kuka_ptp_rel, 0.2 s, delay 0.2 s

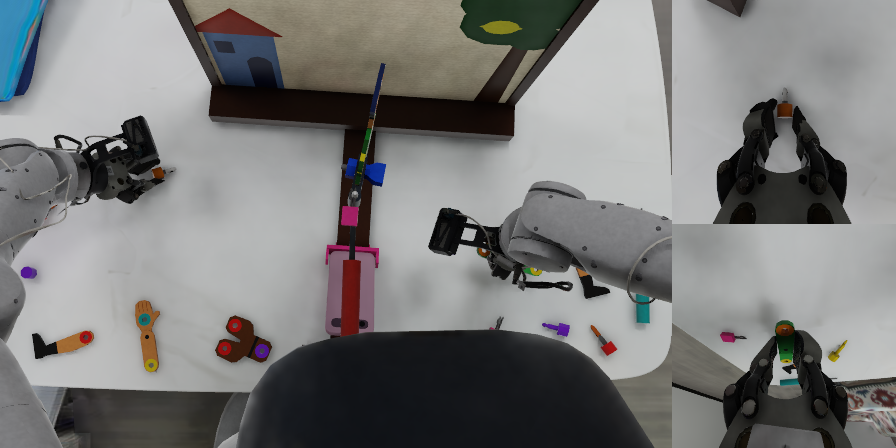R joints 1 -41 -35 -103 -22 -7 53, 319 -233 64, -2 1 -100, 95 -32 -3, 22. L joints 21 -52 38 -33 39 -40 32, 456 357 17, 24 -54 -80, -92 -40 0, 19. Camera 193 31 1072, 17 0 -99, 1 -100 0

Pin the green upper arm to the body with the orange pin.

R: PTP_REL {A1 0.50, A2 2.72, A3 1.50, A4 -0.48, A5 -0.38, A6 -3.71, A7 -6.16}
R: GRIP(0.0)
L: GRIP(0.0)
